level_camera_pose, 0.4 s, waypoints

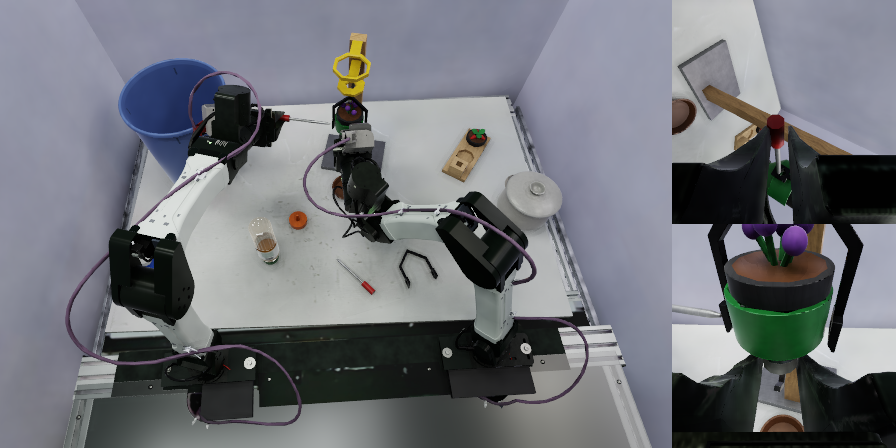R 27 733 618, -9 -13 99, 100 0 9, 31. L -131 692 637, 16 50 85, 8 -86 50, 13. Camera 957, 0 88 47, 100 0 0
R507683404491487599600500509031 L467673409516550585508414550013

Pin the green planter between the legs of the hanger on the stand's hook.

R507683404491487599600500509000 L467672410515550585508413549000
